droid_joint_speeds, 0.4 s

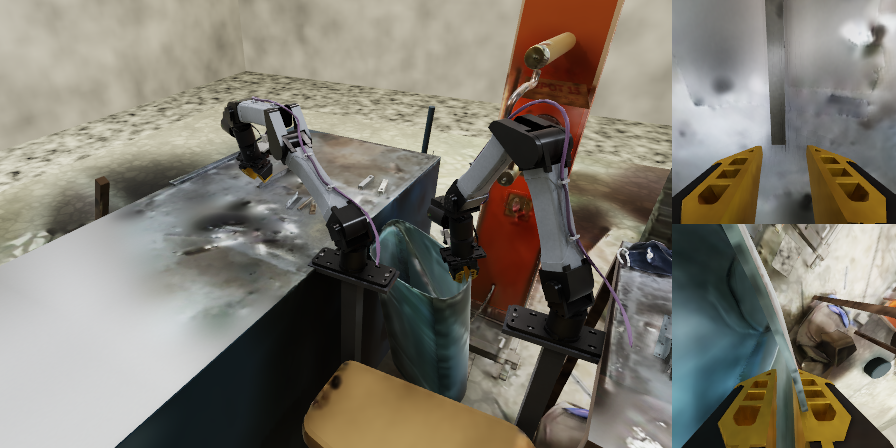R joints 55 120 58 -34 9 24, 192 -3 687, 7 -17 -98, 52 -84 18, 11. L joints 66 151 143 -78 15 72, 249 688 803, 26 -4 -96, -11 -99 1, 40. Camera -755 -122 1413, 75 40 -53, 47 -88 0

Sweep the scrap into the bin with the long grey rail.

[0.00, 0.00, 0.00, 0.00, 0.00, 0.00, 1.00, 0.00, -0.04, -0.21, 0.16, 0.01, 0.00, 0.57]
